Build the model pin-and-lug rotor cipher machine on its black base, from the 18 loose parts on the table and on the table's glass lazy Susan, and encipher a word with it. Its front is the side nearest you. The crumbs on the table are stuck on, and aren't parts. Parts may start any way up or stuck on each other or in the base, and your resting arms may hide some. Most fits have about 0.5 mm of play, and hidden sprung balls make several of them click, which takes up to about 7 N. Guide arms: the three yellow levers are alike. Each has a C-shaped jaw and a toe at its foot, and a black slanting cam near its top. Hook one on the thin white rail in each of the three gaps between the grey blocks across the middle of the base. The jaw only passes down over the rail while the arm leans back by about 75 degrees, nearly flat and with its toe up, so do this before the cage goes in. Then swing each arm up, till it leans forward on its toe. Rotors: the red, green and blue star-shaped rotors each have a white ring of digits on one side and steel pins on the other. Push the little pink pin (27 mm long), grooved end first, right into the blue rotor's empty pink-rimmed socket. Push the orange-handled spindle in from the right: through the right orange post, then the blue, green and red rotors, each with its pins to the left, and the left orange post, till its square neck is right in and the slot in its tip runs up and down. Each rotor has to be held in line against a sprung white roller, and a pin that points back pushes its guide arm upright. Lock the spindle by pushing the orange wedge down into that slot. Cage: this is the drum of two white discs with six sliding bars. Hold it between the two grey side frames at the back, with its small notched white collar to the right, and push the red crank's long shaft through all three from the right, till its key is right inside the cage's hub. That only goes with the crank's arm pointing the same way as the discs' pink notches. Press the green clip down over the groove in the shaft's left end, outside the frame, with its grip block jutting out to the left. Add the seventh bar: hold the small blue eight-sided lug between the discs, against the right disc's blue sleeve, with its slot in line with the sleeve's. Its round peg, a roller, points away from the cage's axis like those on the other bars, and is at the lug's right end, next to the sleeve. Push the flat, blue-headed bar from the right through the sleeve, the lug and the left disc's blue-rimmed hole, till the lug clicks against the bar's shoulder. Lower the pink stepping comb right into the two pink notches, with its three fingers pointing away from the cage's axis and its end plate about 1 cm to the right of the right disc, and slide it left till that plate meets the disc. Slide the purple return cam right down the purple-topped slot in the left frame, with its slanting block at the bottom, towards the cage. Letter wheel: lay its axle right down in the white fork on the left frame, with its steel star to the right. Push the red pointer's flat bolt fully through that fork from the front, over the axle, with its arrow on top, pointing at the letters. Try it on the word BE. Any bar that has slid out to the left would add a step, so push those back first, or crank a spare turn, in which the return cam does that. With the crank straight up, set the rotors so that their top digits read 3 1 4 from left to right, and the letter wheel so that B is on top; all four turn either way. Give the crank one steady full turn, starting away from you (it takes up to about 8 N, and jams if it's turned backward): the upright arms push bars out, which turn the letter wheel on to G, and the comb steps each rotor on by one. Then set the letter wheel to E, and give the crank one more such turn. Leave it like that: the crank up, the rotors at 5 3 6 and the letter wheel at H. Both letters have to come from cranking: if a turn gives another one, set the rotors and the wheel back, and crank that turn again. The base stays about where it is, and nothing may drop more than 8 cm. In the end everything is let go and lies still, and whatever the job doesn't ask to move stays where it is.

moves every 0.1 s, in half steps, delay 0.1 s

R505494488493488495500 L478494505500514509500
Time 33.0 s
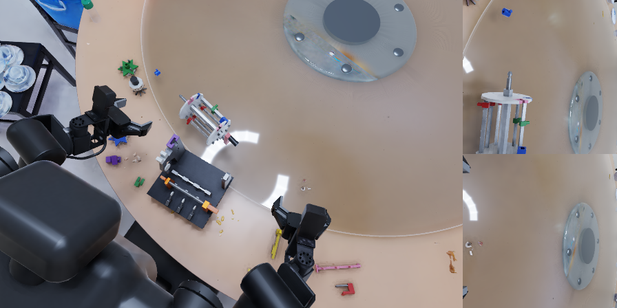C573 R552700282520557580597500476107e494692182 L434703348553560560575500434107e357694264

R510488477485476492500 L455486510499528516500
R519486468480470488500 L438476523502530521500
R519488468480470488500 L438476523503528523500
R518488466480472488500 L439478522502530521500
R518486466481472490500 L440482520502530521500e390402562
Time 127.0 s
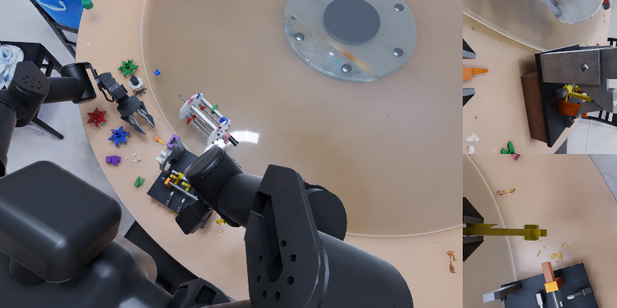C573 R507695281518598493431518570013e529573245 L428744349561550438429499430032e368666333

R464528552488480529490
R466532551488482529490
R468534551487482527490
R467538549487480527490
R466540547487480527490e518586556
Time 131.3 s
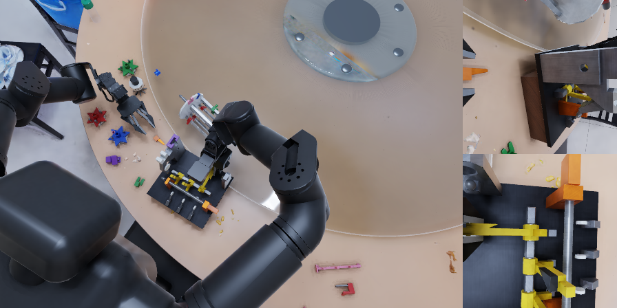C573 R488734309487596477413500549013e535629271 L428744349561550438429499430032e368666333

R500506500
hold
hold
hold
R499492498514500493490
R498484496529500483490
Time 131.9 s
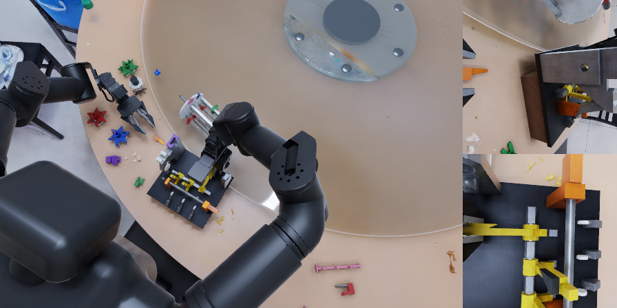C573 R488734309491598484413500550013e537627269 L428744349561550438429499430032e368666333

R495474491535500480490
R494474488534500483490
R493474486532498483490
R492476484533498481490
R491476482533500481490
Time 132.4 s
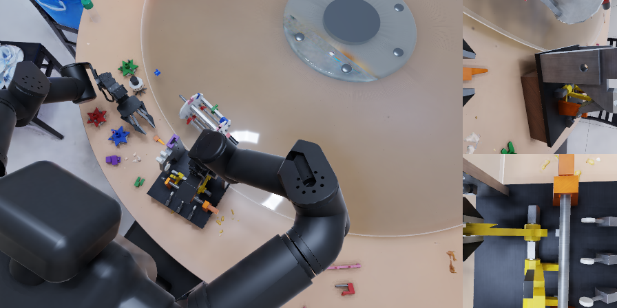C573 R487728307509598515413500550013e540621266 L428744349561550438429499430032e368666333

R490478480531500482490
R490480480531498482490
R489482479533498481490
R489484479533500481490
R489486479533500481490e448542547
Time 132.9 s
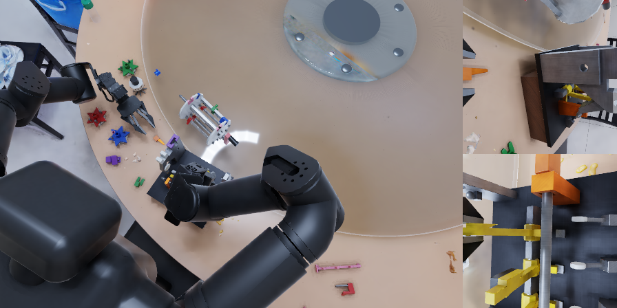C573 R485723303526586544413501549013e536623270 L428744349561550438429499430032e368666333

R487490475518500491504e472540524
R486494473
R484494473
R484496474e505526493
R486500478e515532485
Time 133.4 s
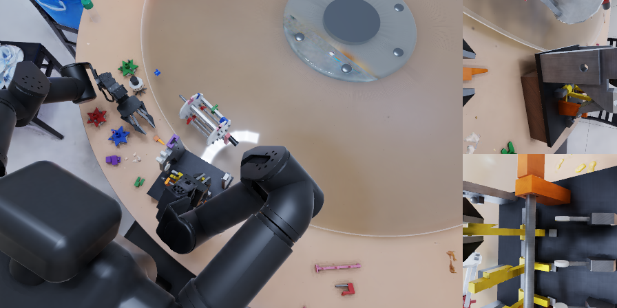C573 R482721298528583549413500549013e531628274 L428744349561550438429499430032e368666333

R494502488
R494502489
R493502486
R491502482e508526489
R491502482e512528485
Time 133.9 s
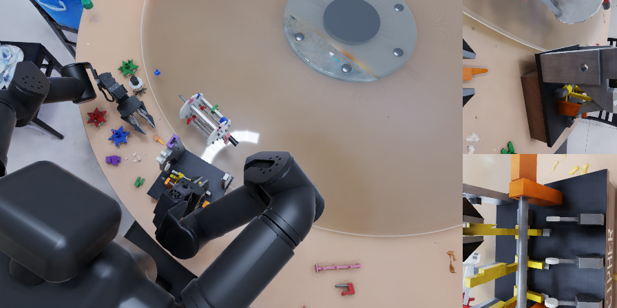C573 R481721295528583549413500549013e533632273 L428744349561550438429499430032e368666333

R493504486
R494504489
R496504493
R497502495
R497502495
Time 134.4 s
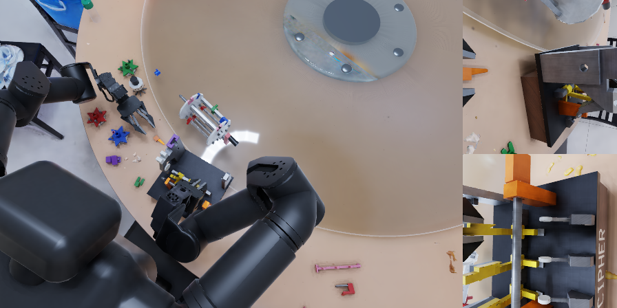C573 R480721294528583549413500550013e534635272 L428744349561550438429499430032e368666333

R497502495
R497502495
R497502495e504510495
R497502495e504510495
R498502496
hold
R499502498500500500514
R502502499500500500509
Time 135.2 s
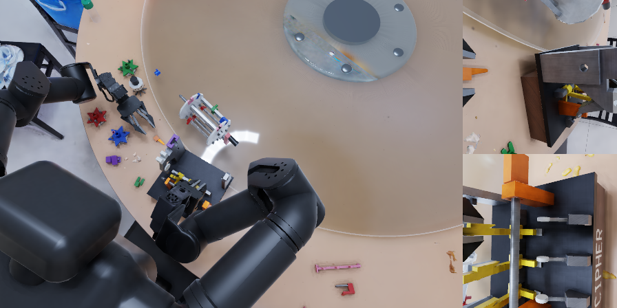C573 R480721294527583548413500550015e534636271 L428744349561550438429499430032e368666333

R503500501502500499506
hold
hold
hold
hold
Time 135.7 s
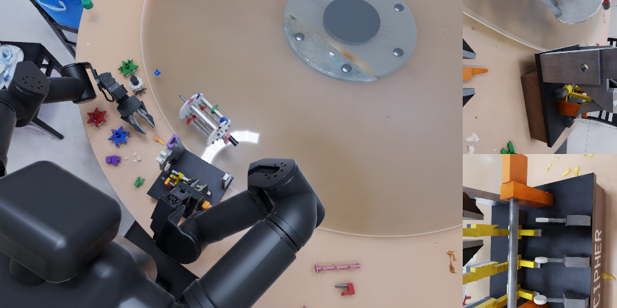C573 R480721294528583549413500550022e534635271 L428744349561550438429499430032e368666333

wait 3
R499484498
R499468498
R497458499
R498458501
R528472506498506496522
R560486512496514493522
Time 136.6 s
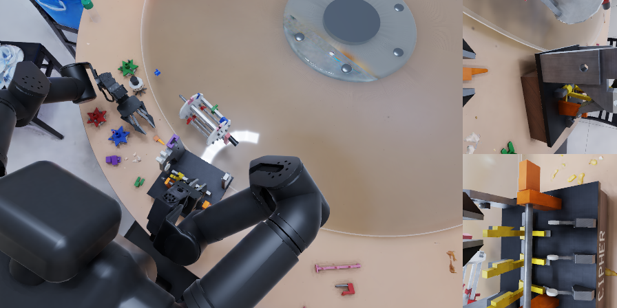C573 R482714293530583547414502551028e536630270 L428744349561550438429499430032e368666333

R571490515498518492516
R570490513501518493500
R572490512501518493500
R576490508498518492500
R547492507500512496500
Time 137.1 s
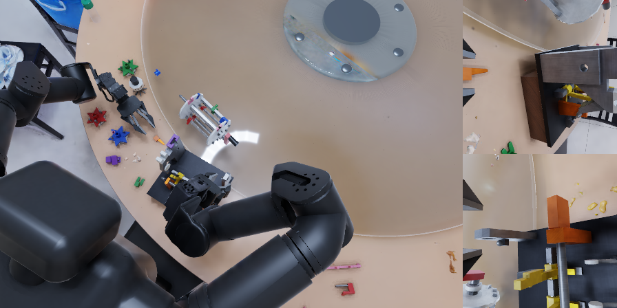C573 R500712295542582539424509564043e543623262 L428744349561550438429499430032e368666333

R546490506503512496500e509472486
R562490502500516496500e514468479
R576486503501518493500
R547490505502512495500
R547490500500512496500
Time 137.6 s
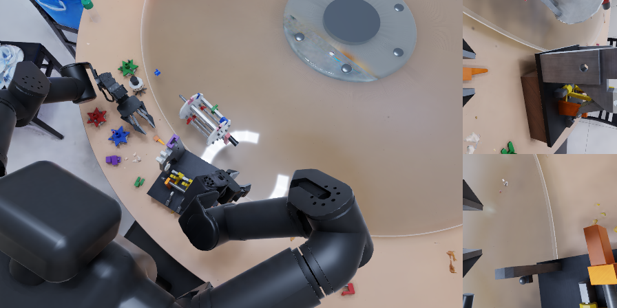C573 R514710296550579534433511573043e548618255 L428744349561550438429499430032e368666333

R561486496500518496500
R575482497503522496500
R546490498501512497500
R546488498503512496500e507480478
R559486492503516496500e509478470
